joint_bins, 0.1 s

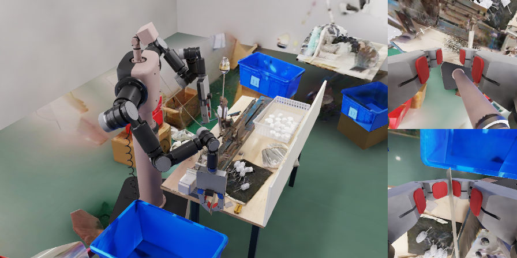R joints -61 81 -123 86 23 -106 -45, 418 -412 16, 0 -1 -100, -97 24 0, 0. L joints -133 -107 147 -114 -36 133 -80, 358 144 210, 15 -15 -98, -15 -98 13, 50. Camera 457 -1623 1346, -8 82 -56, 99 10 0

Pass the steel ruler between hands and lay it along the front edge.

128 128 128 128 128 128 128 0 128 128 128 128 128 128 128 127
